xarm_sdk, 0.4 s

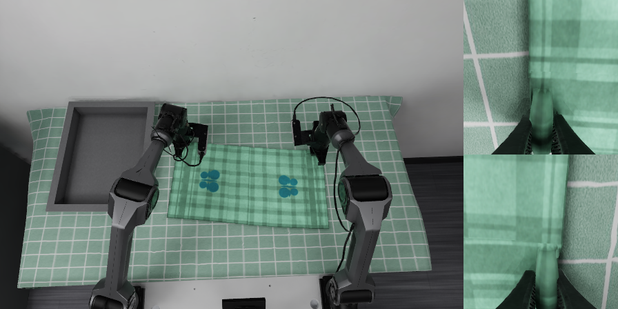R 433 -292 17, 3 -1 -100, 100 -1 3, 12. L 485 140 19, 9 0 -100, -99 13 -9, 11. Camera 13 3 1046, 38 -2 -93, -5 -100 0
right.set_servo_cartesian([433.3, -292.0, 16.7, 178.5, 0.7, 89.1])
right.set_gripper_position(99)
left.set_servo_cartesian([485.0, 139.8, 19.5, -174.7, 0.7, -97.2])
left.set_gripper_position(97)

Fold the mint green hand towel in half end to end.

right.set_servo_cartesian([437.1, -301.4, 109.5, 168.1, 0.5, 89.1])
right.set_gripper_position(0)
left.set_servo_cartesian([483.2, 137.6, 110.4, -165.5, 0.5, -96.0])
left.set_gripper_position(0)
